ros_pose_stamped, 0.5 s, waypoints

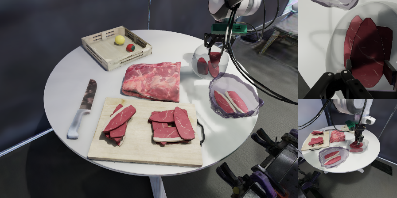R 662 -280 100, -2 -3 -100, 72 69 -4, 56. Camera 227 501 606, 54 -46 -71, -62 -78 3
pose: {position: {x: 0.6617, y: -0.2802, z: 0.0996}, orientation: {x: -0.393, y: -0.920, z: 0.020, w: 0.005}}
gripper: {position: 0.0558}

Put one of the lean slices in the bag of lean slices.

pose: {position: {x: 0.6753, y: -0.2772, z: 0.0497}, orientation: {x: -0.384, y: -0.923, z: -0.001, w: 0.001}}
gripper: {position: 0.0263}
